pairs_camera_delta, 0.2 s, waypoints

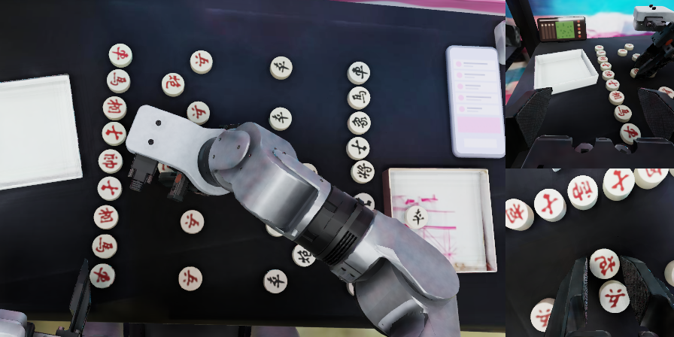R -95 -4 696, -57 1 82, 32 -92 23, 29. L -204 89 584, 12 -87 48, 98 18 8, 82. Camera 701, 11 -20 -97

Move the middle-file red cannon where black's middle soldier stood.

R: position x=+0 y=+1 z=+1 rotation rx=-0.4 ry=+0.2 rz=+0.0 grip=-9 | L: position x=+0 y=+0 z=+0
